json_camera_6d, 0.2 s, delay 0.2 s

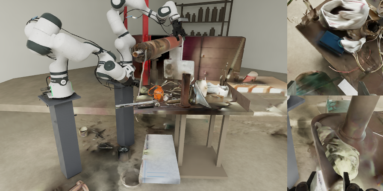R -64 -70 1417, 41 30 86, 91 -2 -42, 42. L 333 -478 1638, 31 95 -2, -73 22 -65, 89. Camera 505, 0 -94 -35
{"right": {"position": [-0.064, -0.070, 1.417], "rotation": [0.108, -0.952, 0.285, 0.908, -0.023, -0.419], "gripper": 0.042}, "left": {"position": [0.333, -0.478, 1.638], "rotation": [0.610, -0.214, -0.763, -0.729, 0.225, -0.647], "gripper": 0.089}}

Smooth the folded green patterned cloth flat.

{"right": {"position": [-0.060, -0.070, 1.408], "rotation": [0.147, -0.948, 0.281, 0.905, 0.014, -0.426], "gripper": 0.042}, "left": {"position": [0.333, -0.478, 1.638], "rotation": [0.610, -0.214, -0.763, -0.729, 0.225, -0.647], "gripper": 0.089}}
